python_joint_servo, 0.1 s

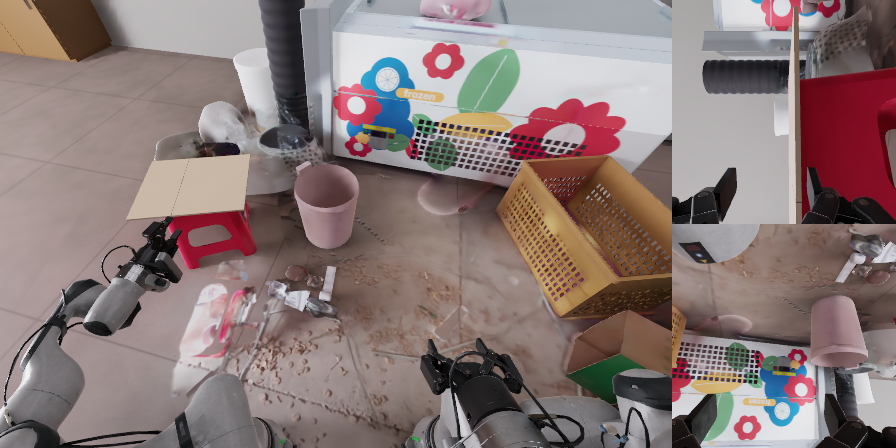R joints 94 -92 21 -156 -41 67 -105, 136 -191 539, 85 -1 -53, 0 100 -1, 89. L joints -66 -76 105 -115 122 203 54, 568 563 379, 98 -21 -1, -1 1 -100, 62. Camera -46 35 1117, 64 0 -77, -1 -100 0
right.servo_j([1.641, -1.599, 0.360, -2.722, -0.722, 1.163, -1.841])
right.gripper.move(0.089)
left.servo_j([-1.150, -1.331, 1.830, -2.010, 2.121, 3.544, 0.940])
left.gripper.move(0.062)

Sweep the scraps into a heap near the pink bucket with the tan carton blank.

left.servo_j([-1.158, -1.342, 1.830, -2.003, 2.118, 3.544, 0.947])
